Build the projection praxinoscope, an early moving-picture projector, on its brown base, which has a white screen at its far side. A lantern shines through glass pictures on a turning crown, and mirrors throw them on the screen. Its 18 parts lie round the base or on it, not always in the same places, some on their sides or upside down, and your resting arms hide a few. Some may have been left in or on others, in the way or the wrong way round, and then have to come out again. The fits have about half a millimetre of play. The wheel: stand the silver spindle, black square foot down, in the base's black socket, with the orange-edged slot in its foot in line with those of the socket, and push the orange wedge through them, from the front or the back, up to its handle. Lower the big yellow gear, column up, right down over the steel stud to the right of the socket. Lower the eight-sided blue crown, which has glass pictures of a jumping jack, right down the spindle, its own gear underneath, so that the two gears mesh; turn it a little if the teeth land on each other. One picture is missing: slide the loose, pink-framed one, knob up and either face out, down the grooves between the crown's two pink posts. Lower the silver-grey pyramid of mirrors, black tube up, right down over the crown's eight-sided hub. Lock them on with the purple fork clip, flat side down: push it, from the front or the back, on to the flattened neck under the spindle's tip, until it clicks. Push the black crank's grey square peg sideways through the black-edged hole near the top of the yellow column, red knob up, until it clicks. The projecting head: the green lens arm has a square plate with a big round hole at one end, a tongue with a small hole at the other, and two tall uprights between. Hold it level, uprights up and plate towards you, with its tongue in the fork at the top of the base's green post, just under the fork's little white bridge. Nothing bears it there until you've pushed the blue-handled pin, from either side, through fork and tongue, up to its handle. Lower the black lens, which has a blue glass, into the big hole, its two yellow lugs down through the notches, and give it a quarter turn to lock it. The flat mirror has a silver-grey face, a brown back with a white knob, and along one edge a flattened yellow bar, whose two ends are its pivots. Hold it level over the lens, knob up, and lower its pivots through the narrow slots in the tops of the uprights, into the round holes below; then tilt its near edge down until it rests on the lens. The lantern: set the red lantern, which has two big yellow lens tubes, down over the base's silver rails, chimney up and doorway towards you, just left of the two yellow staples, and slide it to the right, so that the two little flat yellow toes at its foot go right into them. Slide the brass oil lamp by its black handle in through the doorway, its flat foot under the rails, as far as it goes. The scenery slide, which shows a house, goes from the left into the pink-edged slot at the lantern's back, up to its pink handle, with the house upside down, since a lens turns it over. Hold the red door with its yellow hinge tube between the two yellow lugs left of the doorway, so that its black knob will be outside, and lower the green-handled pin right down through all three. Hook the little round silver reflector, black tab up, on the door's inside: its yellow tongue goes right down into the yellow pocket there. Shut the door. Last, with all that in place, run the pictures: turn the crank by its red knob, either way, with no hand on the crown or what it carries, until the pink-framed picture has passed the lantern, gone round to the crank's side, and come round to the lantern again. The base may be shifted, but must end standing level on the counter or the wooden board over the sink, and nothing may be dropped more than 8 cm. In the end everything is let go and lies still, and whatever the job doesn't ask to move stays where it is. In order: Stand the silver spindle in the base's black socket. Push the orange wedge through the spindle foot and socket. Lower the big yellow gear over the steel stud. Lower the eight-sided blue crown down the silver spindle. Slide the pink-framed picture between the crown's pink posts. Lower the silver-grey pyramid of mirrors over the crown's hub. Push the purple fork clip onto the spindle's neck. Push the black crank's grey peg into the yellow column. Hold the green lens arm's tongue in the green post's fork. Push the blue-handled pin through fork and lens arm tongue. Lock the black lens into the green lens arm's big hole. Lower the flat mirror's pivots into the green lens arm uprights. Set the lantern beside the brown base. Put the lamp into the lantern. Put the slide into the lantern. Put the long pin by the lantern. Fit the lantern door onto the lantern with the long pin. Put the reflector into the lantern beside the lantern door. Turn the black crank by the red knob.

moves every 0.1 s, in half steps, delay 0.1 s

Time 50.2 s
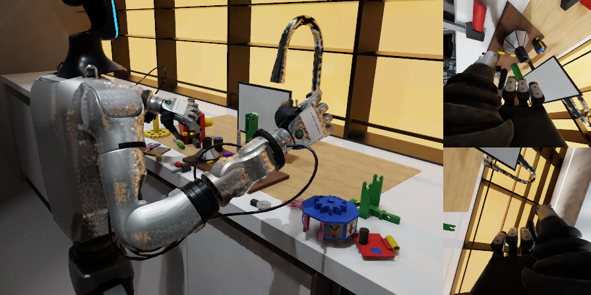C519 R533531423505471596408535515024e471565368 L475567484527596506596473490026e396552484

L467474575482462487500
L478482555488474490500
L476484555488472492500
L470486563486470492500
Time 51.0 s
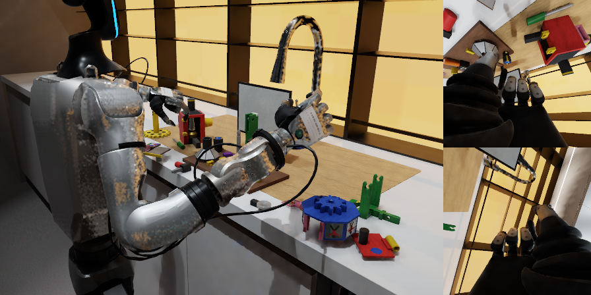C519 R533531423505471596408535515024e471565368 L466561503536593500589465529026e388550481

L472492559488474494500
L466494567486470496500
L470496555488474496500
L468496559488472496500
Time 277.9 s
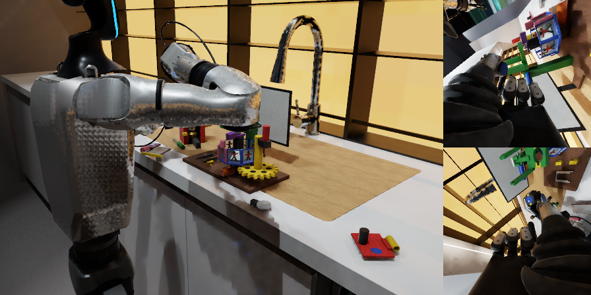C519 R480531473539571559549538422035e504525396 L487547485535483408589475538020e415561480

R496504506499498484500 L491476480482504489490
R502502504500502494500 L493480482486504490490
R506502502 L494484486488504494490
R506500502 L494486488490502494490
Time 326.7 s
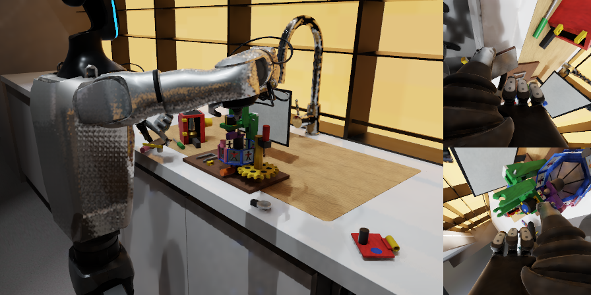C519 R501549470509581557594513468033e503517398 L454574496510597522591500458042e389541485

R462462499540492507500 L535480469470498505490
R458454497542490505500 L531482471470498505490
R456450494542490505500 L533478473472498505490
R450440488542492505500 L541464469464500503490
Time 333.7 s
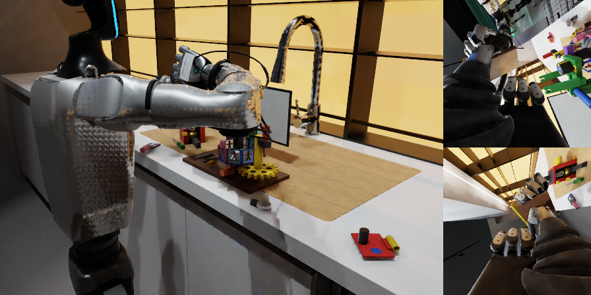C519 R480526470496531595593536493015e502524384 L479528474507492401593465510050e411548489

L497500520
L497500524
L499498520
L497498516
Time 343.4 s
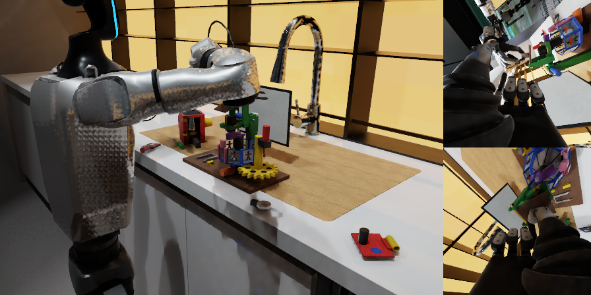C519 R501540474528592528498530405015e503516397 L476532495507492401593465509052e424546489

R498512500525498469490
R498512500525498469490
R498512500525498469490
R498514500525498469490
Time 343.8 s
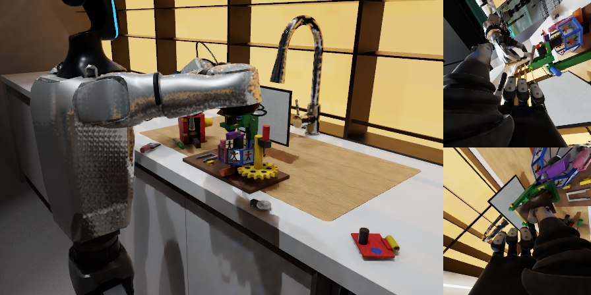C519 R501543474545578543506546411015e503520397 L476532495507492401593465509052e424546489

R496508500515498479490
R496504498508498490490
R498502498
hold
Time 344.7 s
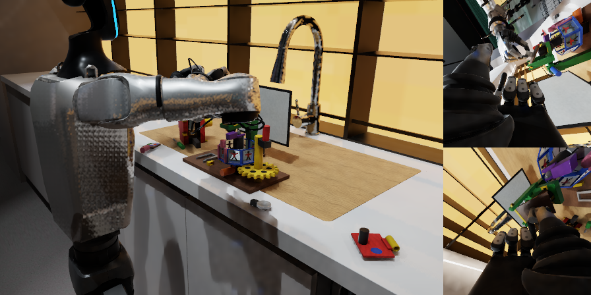C519 R501544474551571548511551414018e503523397 L476532495507492401593465509052e424546489

R498488496
R496480490
R494472488
R491464484
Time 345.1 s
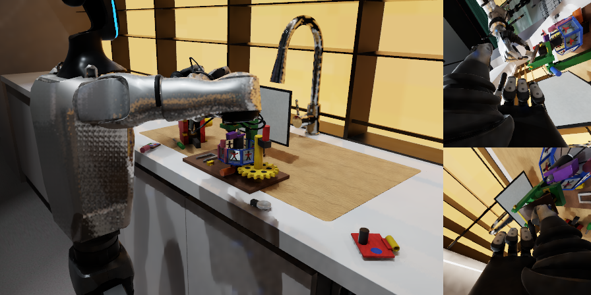C519 R502543472552571547510550414023e503522396 L476532495507492401593465509052e424546489

R491458482
R492470488
R492484496
R492494500
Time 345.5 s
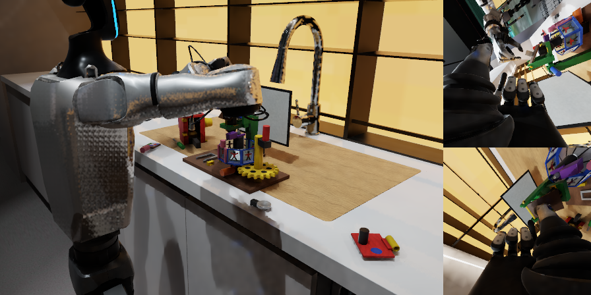C519 R502538470552571548510551414023e503519393 L476532495507492401593465509052e424546489

R494494500
R496494500
R496494500
R498496500
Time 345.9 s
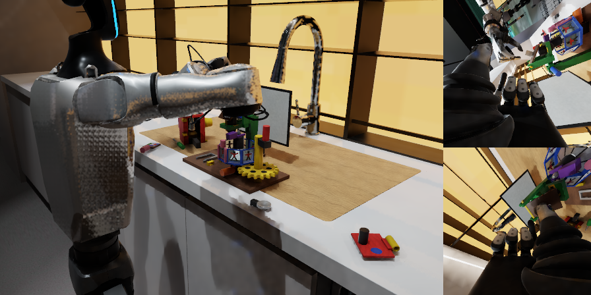C519 R501537470552571548510551414023e503519393 L476532495507492401593465509052e424546489

hold
hold
hold
hold
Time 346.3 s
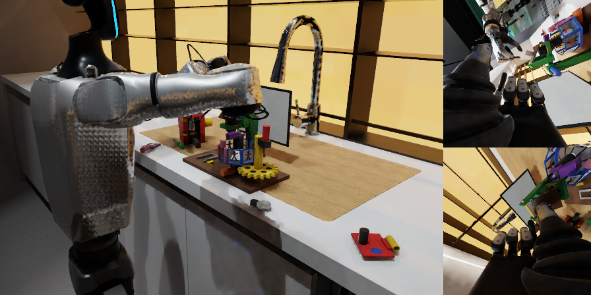C519 R501537470552571548510551414023e503519392 L476532495507492401593465509052e423546489

L494506514498486506479
L487512528498470508479
L483514533498464510491
L487510528498464510500
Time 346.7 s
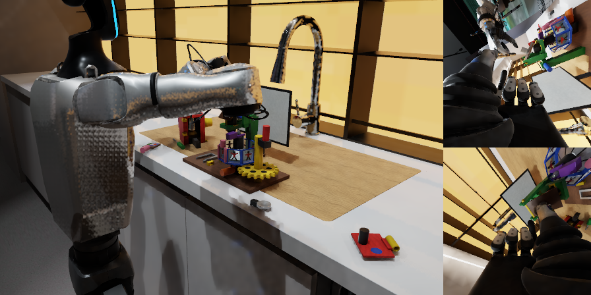C519 R501537470552571548510551414023e503519392 L474534499520491402593469521035e417547489

L487508532498462510500
L487508534498462510500
L487508536498462508500
L485506539498460508500
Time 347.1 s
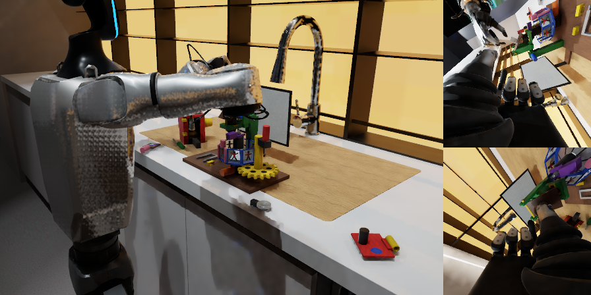C519 R501537470552571548510551414023e503519392 L471538504543493410587478543035e405547489

L483506541498458508500
L483504541498458508500
L485504543498460508500
L486504545498460508500
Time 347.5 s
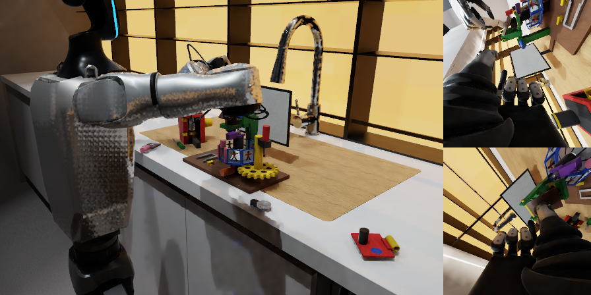C519 R501537470552571548510551414023e503519392 L467541511565496424575485564035e396544487

L486506547498458510500
L486508545498458510500
L486508545500458510500
L486510547500458510500
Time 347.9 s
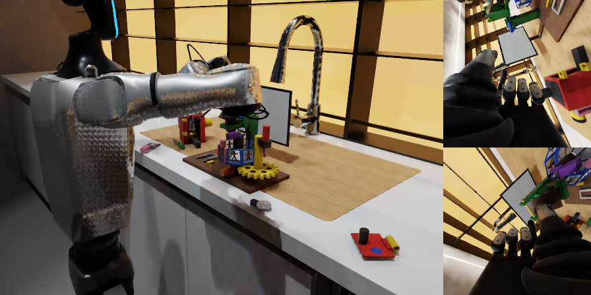C519 R501537470552571548510551414023e503519392 L465544518582500442558492581035e390541486

L486510547500458510500
L486510547500458510500
L488510546500456512500
L488512546500456512500
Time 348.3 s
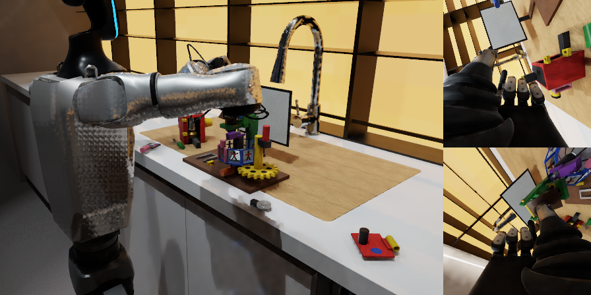C519 R501537470552571548510551414023e503519392 L463547525593506464536496593035e388537485

L488514544498456512500
L487514542498456512500
L491514540498456514500
L491514536498460514500
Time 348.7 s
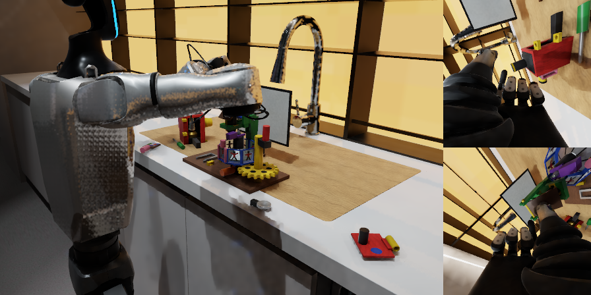C519 R501537470552571548510551414023e503519392 L462549531599513489512499599035e388537485

L493512526498470510500
L493512522500474508500
L495508520500474508500
L495506520500472508500
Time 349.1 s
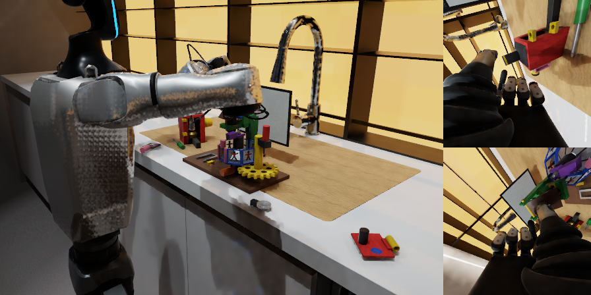C519 R501537470552571548510551414023e503519392 L462552535598518506494501600035e391538486

L495504516500480506500
L497506516500478508500
L499506518500474508500
L499506518498470508500
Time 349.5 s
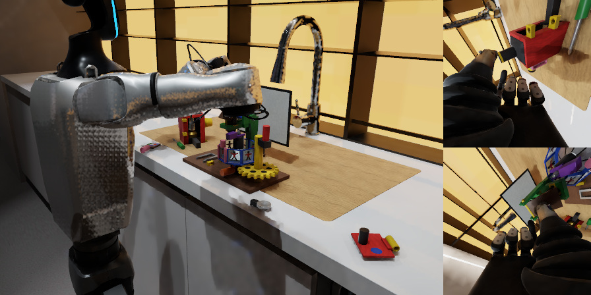C519 R501537470552571548510551414023e503519392 L464553537595523520479501598035e395540488

L492506514500480506500
L490502510502488504500
L490498508502494502500
L494496508
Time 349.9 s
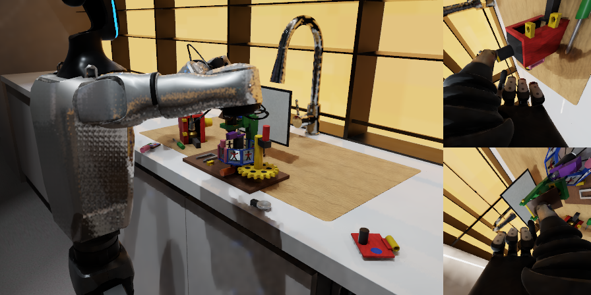C519 R501537470552571548510551414023e503519392 L463554538593526527472501596035e398542489

L496496506
L496494506
L496494506
L496494504
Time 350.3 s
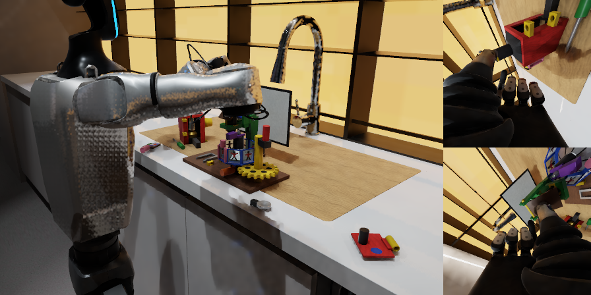C519 R501537470552571548510551414023e503519392 L463554538593526527471501596035e398542489

L498498502
hold
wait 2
L512504504
L522506507
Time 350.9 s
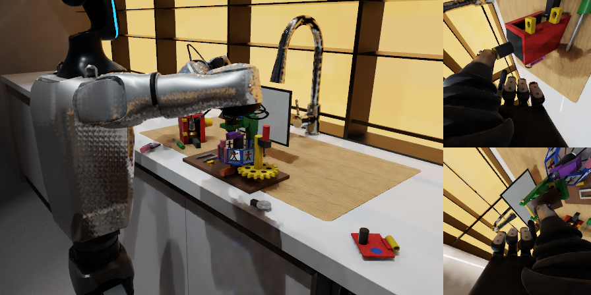C519 R501537470552571548510551414023e503519392 L463554538592526528471501596035e399542489

L518508507
L514510508
L518508505
L518504503
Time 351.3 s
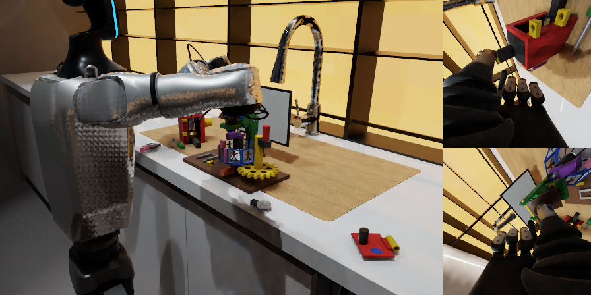C519 R501537470552571548510551414023e503519392 L466555540592525529470501595035e402544489

L514504506
L514504504
L514504504
L512504502
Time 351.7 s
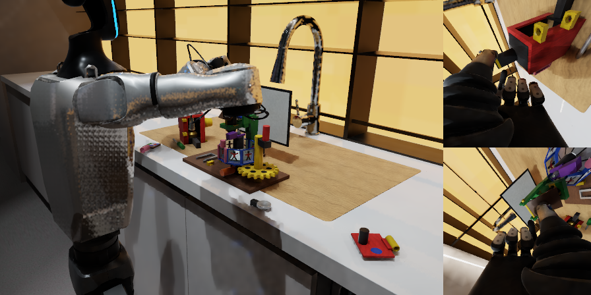C519 R501537470552571548510551414023e503519392 L469555540592525529470501595035e405545490

L512504502
L512502502
L512500502
L508500500
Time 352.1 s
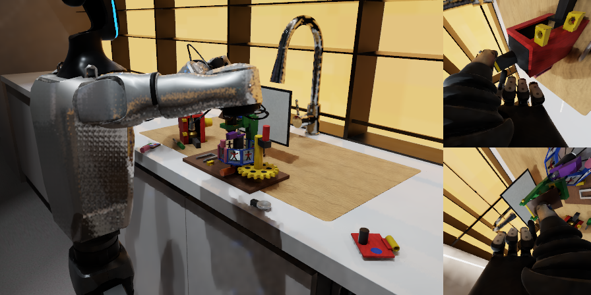C519 R501537470552571548510551414023e503519392 L470556541592526529470500595035e406545490

L506500498
L506498498500502500467
L506498498500502500467
L504498498500502500483
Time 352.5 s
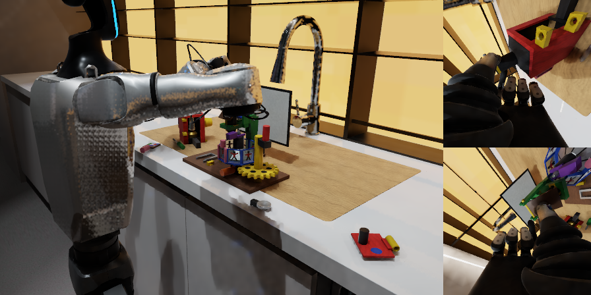C519 R501537470552571548510551414023e503519392 L471556541592526529470500595021e407545490

L504498498500502500483
L504500496500502500483
hold
hold
hold
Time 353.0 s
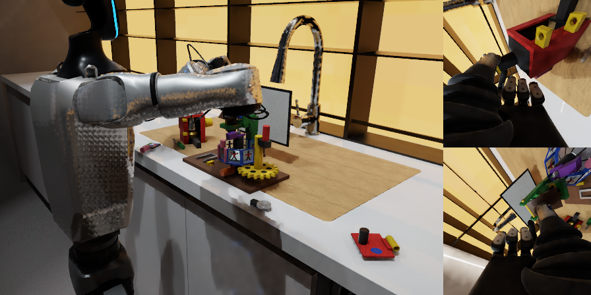C519 R501537470552571548510551414023e503519392 L471556541592526528470500596021e407545490

hold
L500496500
L500492500
L500486502
L498480502
L496474504
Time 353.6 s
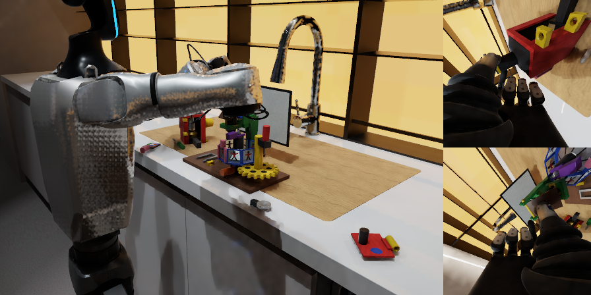C519 R501537470552571548510551414023e503519392 L472556541592527527471501596021e407545490

L496470504
L498468504
L498466504
L496462502
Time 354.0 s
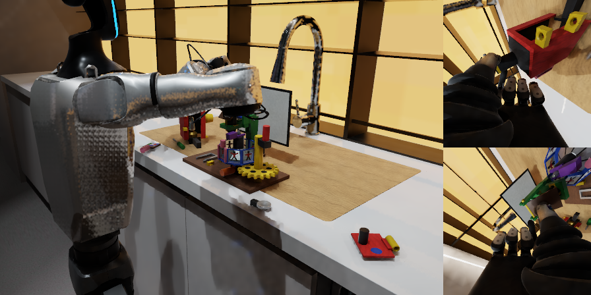C519 R501537470552571548510551414023e503519392 L472551541592527527472500596021e408542491

L496458502
L496452502
L496446504
L496448504
